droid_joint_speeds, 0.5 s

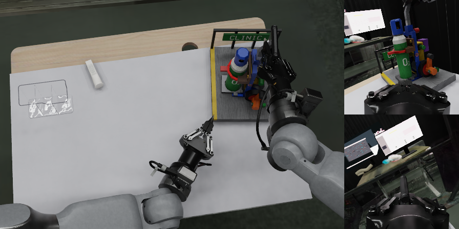R joints -38 33 -10 114 85 8 47, 630 -280 263, 97 -6 -24, -16 -89 -43, 14. L joints 9 -66 73 -96 -50 -6 -47, 516 -138 96, 80 -56 -22, -60 -77 -19, 0. Camera 107 29 1270, 35 -5 -94, -14 -99 0

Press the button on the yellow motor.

[0.00, 0.00, 0.00, 0.00, 0.01, 0.00, 0.00, 0.51, 0.00, 0.00, 0.00, 0.00, 0.00, 0.00, 0.00, 1.00]
